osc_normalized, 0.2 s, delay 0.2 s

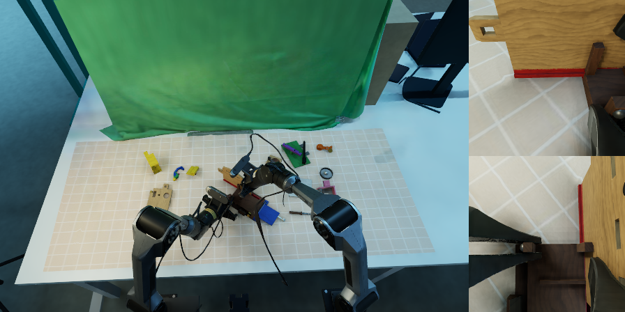R 408 4 67, 29 39 -87, 81 -59 1, 6. L 369 59 25, 71 -51 -49, -59 -81 0, 8. Camera -112 33 1027, 56 0 -83, -2 -100 -2

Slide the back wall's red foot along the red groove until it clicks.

[-0.009, -0.006, 0.000, 0.019, -0.009, -0.002, 1.00, 0.000, 0.000, 0.000, 0.000, 0.000, 0.000, 1.00]
